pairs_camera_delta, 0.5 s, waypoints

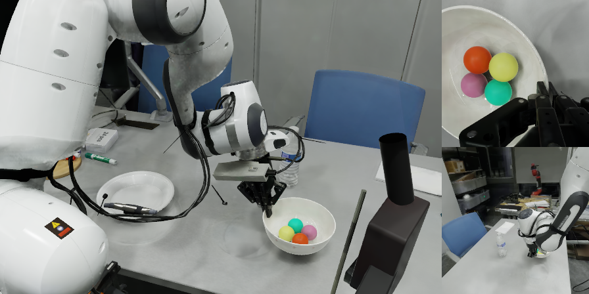R 119 166 1032, 24 90 37, -84 0 55, 5. Camera 780, 0 -85 -53

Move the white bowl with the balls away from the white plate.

position x=+38 y=+62 z=-68 rotation rx=+1.7 ry=-1.0 rz=-1.4 grip=-5
